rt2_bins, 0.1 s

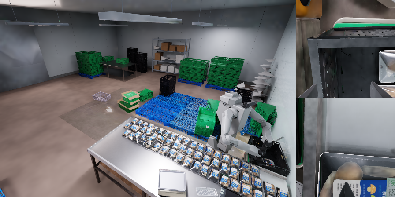R 567 -171 118, 30 21 -93, 52 -85 -2, 0. L 462 22 119, -11 -11 -99, -51 86 -4, 53. Base. Camera 961 -2042 1727, -79 42 -45, 47 88 0

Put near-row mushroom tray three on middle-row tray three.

0 129 124 128 130 127 129 255 128 123 122 131 131 129 101 128 128 128
